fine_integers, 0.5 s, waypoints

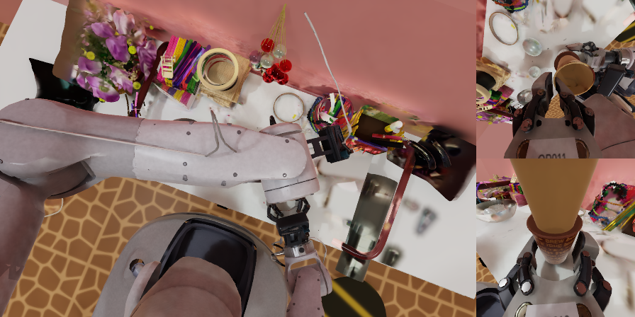R 374 -52 45, 80 60 -3, 60 -80 0, 70. L 403 -30 171, 11 -12 -99, -76 -64 -1, 3. Camera 313 41 855, 10 4 -99, 39 -92 0
37447,-5195,4517,-18750,-6275,-18267,6981,40283,-2987,17111,27837,-12948,2353,304

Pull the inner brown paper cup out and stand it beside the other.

37450,-5198,4518,-18742,-6276,-18266,6966,40348,-3046,18856,27811,-12923,2446,0
